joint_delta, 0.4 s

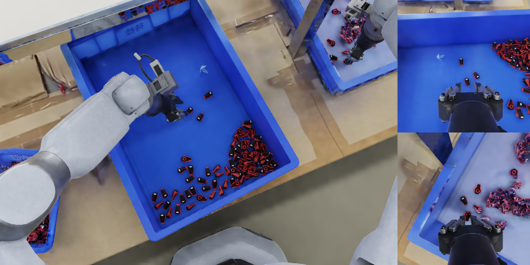R joints -136 -47 36 49 88 -24 -54, 498 -587 27, 0 0 -100, 53 -85 0, 15. L joints 141 77 -76 -73 -80 20 30, 540 -72 54, 3 -44 -90, -100 -7 0, 36. Camera 195 26 1132, 24 -10 -97, -38 -92 0

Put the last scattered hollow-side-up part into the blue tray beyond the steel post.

R500498500497502501500485 L502498496500504503500501
